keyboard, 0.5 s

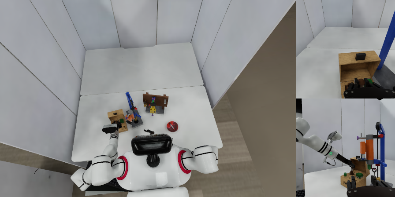R -53 1178 369, -89 0 45, 45 0 89, 45. L -275 1208 476, -11 56 82, 99 0 13, 18. Camera 1326, -2 87 50, 100 2 0

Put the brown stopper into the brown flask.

L> a15 f3 w5 x11
